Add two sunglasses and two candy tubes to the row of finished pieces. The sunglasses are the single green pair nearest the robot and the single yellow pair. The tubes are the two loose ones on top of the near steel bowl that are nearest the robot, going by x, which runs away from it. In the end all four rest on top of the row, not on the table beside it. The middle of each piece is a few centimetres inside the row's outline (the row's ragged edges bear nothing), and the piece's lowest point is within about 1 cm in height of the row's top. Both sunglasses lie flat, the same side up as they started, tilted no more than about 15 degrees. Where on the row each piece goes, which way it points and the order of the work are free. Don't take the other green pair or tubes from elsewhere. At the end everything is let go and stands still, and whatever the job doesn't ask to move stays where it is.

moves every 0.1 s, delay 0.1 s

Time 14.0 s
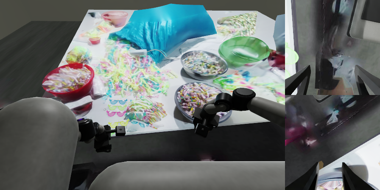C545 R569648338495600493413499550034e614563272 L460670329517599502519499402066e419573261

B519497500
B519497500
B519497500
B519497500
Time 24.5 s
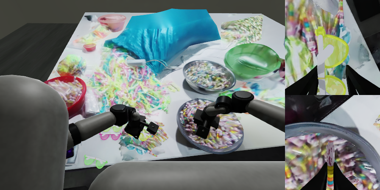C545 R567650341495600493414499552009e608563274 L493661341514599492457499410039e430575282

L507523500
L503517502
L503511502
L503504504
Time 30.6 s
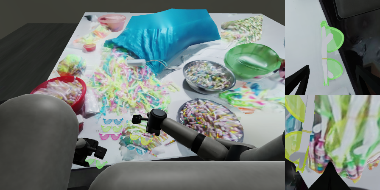C545 R510668348491600502519500598000e563592283 L437674317515599493473497404069e409559263

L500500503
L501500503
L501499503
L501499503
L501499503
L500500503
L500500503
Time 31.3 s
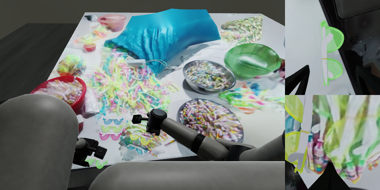C545 R510668348491600502519500598000e563592283 L437674317515599493473498404069e409559263

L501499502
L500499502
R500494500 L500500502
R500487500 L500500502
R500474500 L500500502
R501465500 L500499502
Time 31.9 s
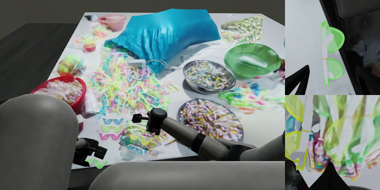C545 R510665348491600502520500598000e564592283 L437674317515599494473498404069e409559263

R505470501501497500534 L500499502
R511480500501495500534 L500499503
R521493496500489499525 L500500503
R525498493499483499506 L501500502
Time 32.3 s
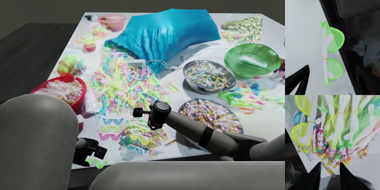C545 R512655349490599503516499599030e571588285 L437674317515599494473498404069e409559263

R531502494499481498500 L500499502
R534502495500481499500 L500500502
R534501497500483499500 L500500502
R532500498501485499500e528482496
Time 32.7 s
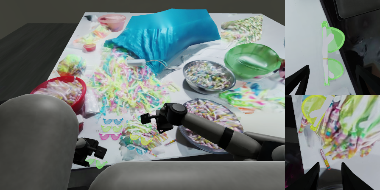C545 R522657346490599498489501599033e582584282 L437674317515599494473498404069e409559263

R522500498501489499500e519485499
R518498500501491499500
R514498499501491499500
R512498499500492500500
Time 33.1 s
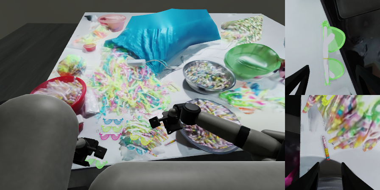C545 R530657345491600497473500596033e590579281 L437674318515599494473499404069e409559263

R511498501501495499500
R509498502501496499500
R509499500501495499500
R510499500500495500500
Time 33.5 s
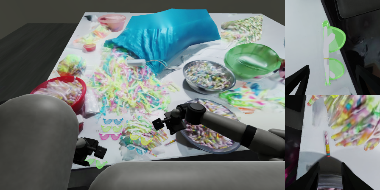C545 R533658344491600496465500594033e593577280 L437674318516599494473499404069e409559263

R510498501500497500500
R508498502501497499500
R507499501501497499500
R505499500
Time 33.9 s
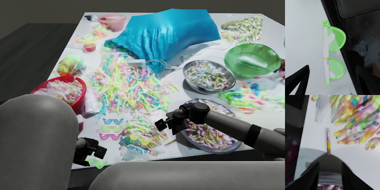C545 R536657344490599496461500592033e594576280 L437674318516599494473499404069e409559263

R504499500
R502499501
R501498501
R501498501
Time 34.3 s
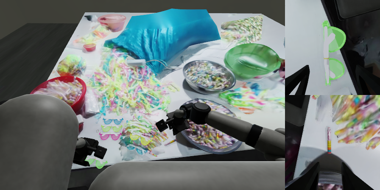C545 R536658344491599496460500592033e595575279 L437674318516599494473499404069e409559263

R502498501
R501498501
R501498501
R501498501
R501498501
R501498501
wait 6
R501506499500500500496
R500513497
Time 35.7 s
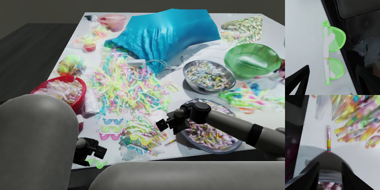C545 R537657344491600497460500592032e595575279 L437674318516599494473499404069e409559263

R500523496
R498530495
R497532496
R497530498
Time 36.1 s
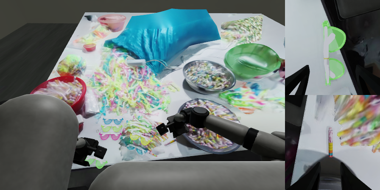C545 R538666343491600496460500592029e593578279 L437674318516599494473499404069e409559263

R497528501
R497527502
R497524501
R496520500
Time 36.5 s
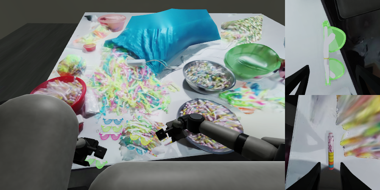C545 R538677343491600496460500592029e588583279 L437674318516599494473499404069e409559263

R497517501
R498517501
R498514500
R497511500
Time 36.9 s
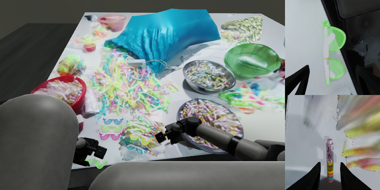C545 R538684343491600496460500592029e584585280 L437674318516599494473499404069e409559263

R497506501
R498502501
hold
hold
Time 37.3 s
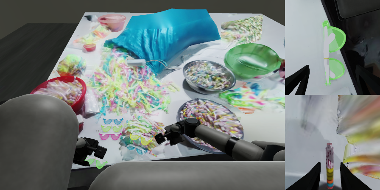C545 R537686343491600496460500592029e582586280 L437674318516599494473499404069e409559263

R499501500500499500495
R499501500500499500495
R499501501500500500490
R500501501501500500490
R500501501501500500490
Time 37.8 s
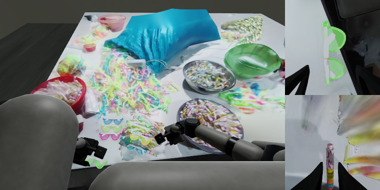C545 R537686343491599496459500591019e582586280 L437674318516599494473499404069e409559263

R501501500500500500492
R500501499500500500493
R500501499500500499495
R500501500500500499495
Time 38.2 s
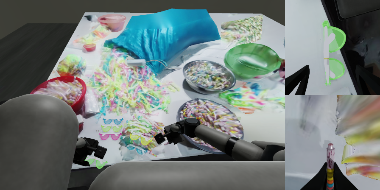C545 R537686343491599496459499591009e582586280 L437674318516599494473499404069e409559263

R500501499500500500495
R500501499500500500495
R500494499500500500505
R499488499
R500477499
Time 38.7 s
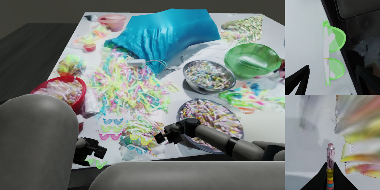C545 R537684344491600498459499591009e583586280 L437674318516599494473499404069e409559263

R500471497
R498466498
R498466499
R494466496
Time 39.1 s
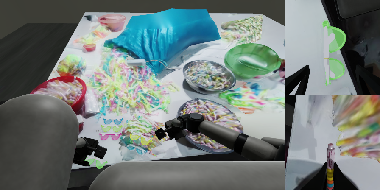C545 R536673344491600498460498592009e589582279 L437674318516599494473499404069e409559263

R490465494
R492469495
R496474496
R501484497
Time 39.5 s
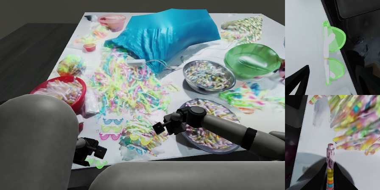C545 R533660343491600498459498591009e593577279 L437674318516599494473499404069e409559263

R501490496
R499496496
R499499496
R499500496
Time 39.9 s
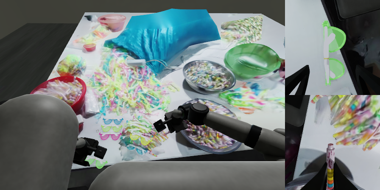C545 R534656343491600498460498591009e595575279 L437674318516599494473499404069e409559263

R499500496
R498500496
R498500496
R498500497
R498500497
R498500497
R498500497
R497500496
R498500497
hold
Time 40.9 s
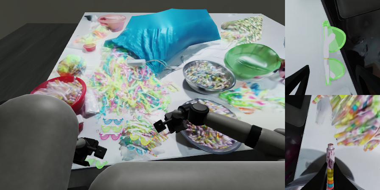C545 R534656343491600498460499591009e595575279 L437674318516599494473499404069e409559263

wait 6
R496500501500502500500 L502505500
R493500502500505500500 L504510500
R485499504500510500500 L505516499
R478499505500514500500 L505519498
